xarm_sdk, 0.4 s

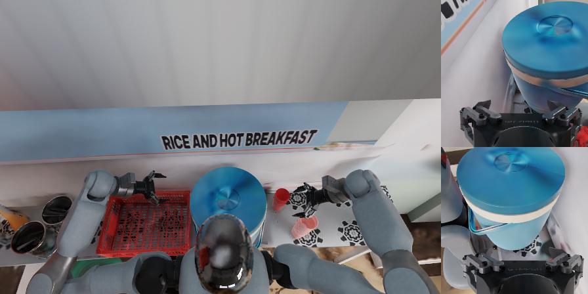R 242 -301 421, 14 55 -83, 97 -24 0, 101. L 345 218 409, 26 -67 -70, -97 -19 -17, 102. Camera -120 9 1395, 56 -2 -83, -5 -100 -1
right.set_servo_cartesian([242.4, -301.2, 421.5, 179.9, -34.3, 75.9])
right.set_gripper_position(841)
left.set_servo_cartesian([345.3, 218.3, 409.5, -166.3, -43.9, -88.2])
left.set_gripper_position(850)

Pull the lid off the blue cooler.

right.set_servo_cartesian([271.9, -219.0, 436.3, 180.5, -32.1, 85.8])
right.set_gripper_position(849)
left.set_servo_cartesian([305.9, 151.4, 419.5, -177.6, -28.4, -93.7])
